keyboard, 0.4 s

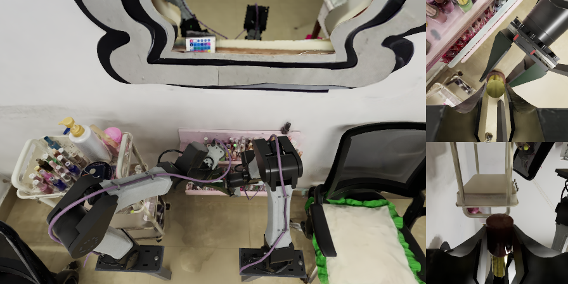R -22 849 376, -94 35 -4, 4 -1 -100, 29. L -21 796 373, 48 74 46, 68 1 -73, 20. Camera 950, 0 83 55, 100 0 0

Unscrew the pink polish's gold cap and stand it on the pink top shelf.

R> f1 x29 L> d1 r1 s1 q17 x20
